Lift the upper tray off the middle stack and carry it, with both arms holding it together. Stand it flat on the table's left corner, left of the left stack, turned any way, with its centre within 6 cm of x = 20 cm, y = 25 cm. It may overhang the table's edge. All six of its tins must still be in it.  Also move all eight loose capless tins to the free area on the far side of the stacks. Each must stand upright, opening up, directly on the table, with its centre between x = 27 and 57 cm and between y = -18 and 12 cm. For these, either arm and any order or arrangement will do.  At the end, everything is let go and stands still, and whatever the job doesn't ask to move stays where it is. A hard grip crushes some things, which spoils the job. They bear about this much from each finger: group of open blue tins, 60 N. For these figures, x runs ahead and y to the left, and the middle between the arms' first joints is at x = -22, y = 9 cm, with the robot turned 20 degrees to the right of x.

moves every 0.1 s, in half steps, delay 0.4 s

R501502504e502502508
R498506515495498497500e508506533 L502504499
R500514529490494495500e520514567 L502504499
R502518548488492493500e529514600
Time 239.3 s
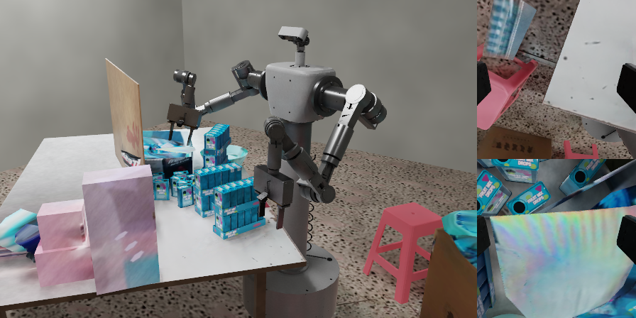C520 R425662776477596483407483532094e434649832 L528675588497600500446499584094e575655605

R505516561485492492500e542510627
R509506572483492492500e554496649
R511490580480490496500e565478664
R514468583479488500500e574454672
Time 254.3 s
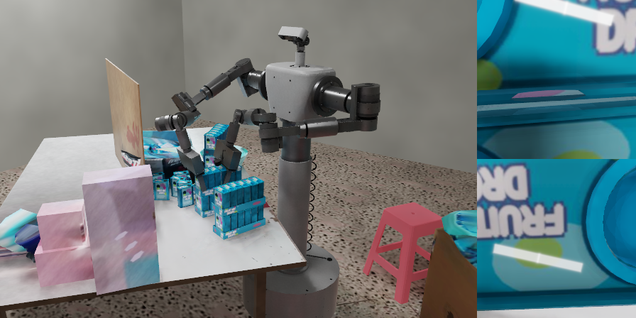C520 R456689700523597513549500413094e444622766 L478691713475597495453493588094e528601647

R500504500 L500506500
R500504500 L500506500e502516501
R500506500 L500504500e502518501
R500506500 L500504500
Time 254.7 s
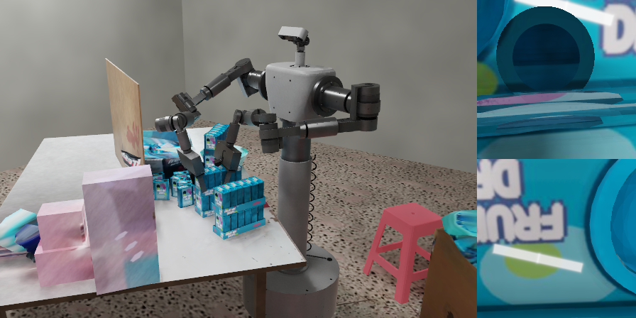C520 R456690700523596513549500413094e444623766 L478692713475597494453493588094e528602647

R500504500 L500506500
L500504500
hold
hold
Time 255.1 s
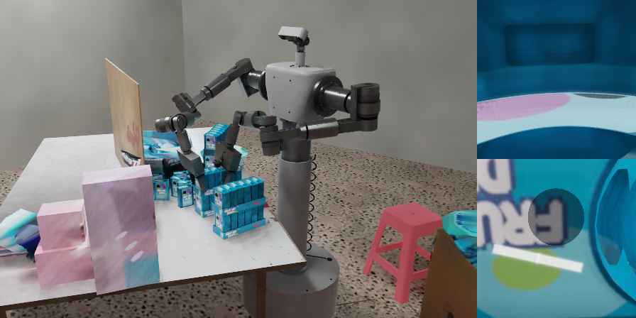C520 R456691700523596513549500413094e444623766 L478693713475597495453493588094e529604647

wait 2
R500500500500500500495
R500500500500500500495
R500500500500500500494
R500500500500500500494
R500500500500500500494
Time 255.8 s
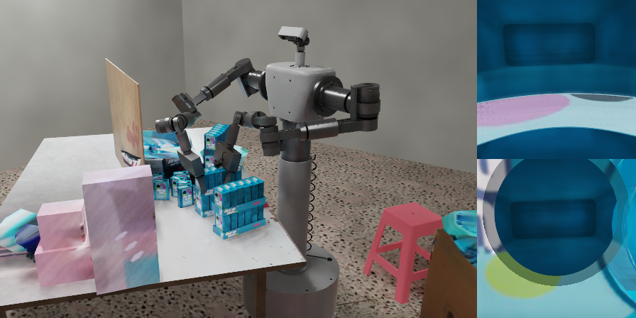C520 R456692700523596513549500413093e445623766 L478693713475597495453493588094e529605647

R500498500500500500495
R501498502502500499495 L500500500500500500460
R500500500500500500507 L500498500500500500460
R500498500 L500498500500502500460
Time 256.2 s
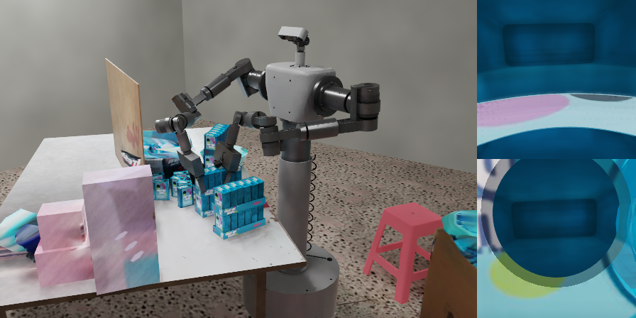C520 R456692700523597513549500413087e445623766 L478693713475597495453493588094e529605647

L500498500500502500460
R503492497501500498500 L501490498500500500460
R506486492 L505484494499498498490
R509480489501498498500 L508478491
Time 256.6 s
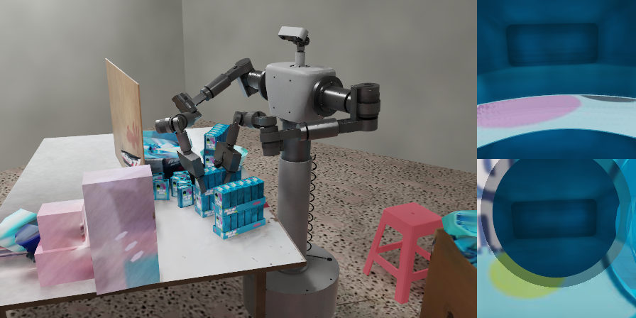C520 R456692700522597513549500413087e445623765 L478694712476597494452493588088e529604647

R510478491 L507476489
R510476491 L507474489499502498490
R508476491501502498500 L509474489
R509476489 L509474489499502498490e502494487
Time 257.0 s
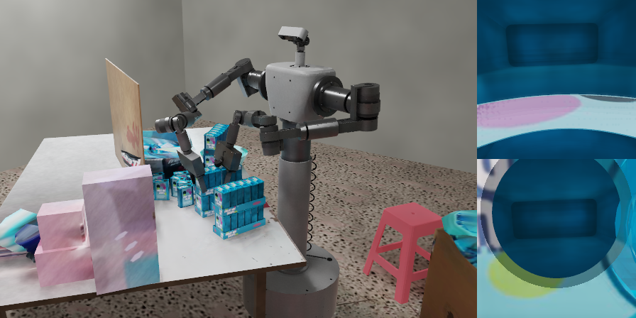C520 R457690699524596514550500413087e445622764 L479692712477597494452493587088e529603646

R509476489 L507474489e501494489
R510476491501500498500 L508476491499502498490
R510476491 L510476491
R505484494 L504484493
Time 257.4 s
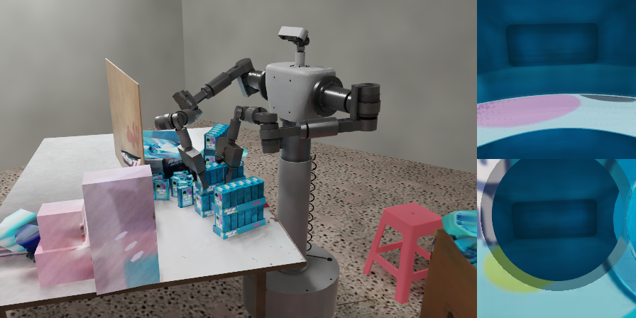C520 R459685697526596515549500413087e447618761 L481686710478597494452494587088e529600644

R504486493500504500500 L505484490499504498490
R508482491501506498500 L511480486499506498490
R510478491501508498500 L510478485500508500490
R509478489500508500500 L510478485500508500490
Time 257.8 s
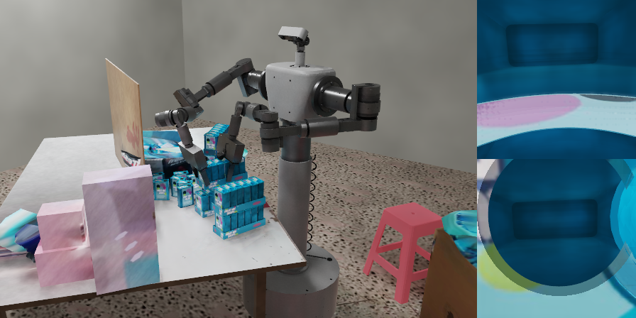C520 R461681695527595516549500413087e448615758 L483682708479598494452495588088e529598641

R507480489500506500500 L510480485499506498490
R508480491502506499500 L511480486499508498490
R510478491501508498500 L511478486500508500490
R509478489499508498500 L512478484500508500490
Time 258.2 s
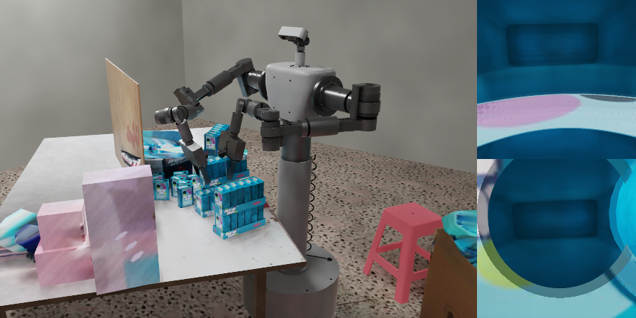C520 R462677693528595515546500411087e449613757 L485678705480598495456495589088e530596637

R505488494 L507486489
R507488494500506500500 L507488488500506500490e504480486
R508484491500510500500 L510484485500510500490e506478479
R510482491500512500500 L511482480498512501490
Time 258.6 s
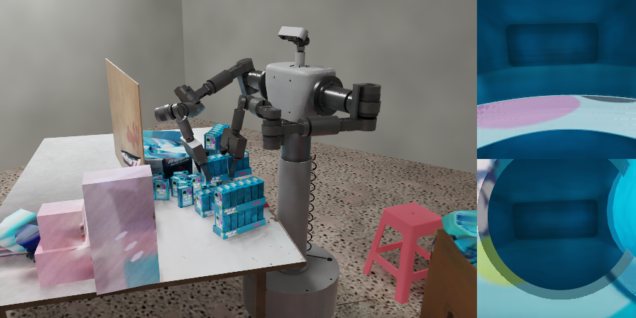C520 R464673691530594514541500409087e450611755 L488673702480598496460496592088e531593633

R510484491502512499500 L513484481498512501490
R510484491502512499500 L513484481500512500490
R510482491500514500500 L511484480500514500490
R507486494500512500500 L508486485500510500490
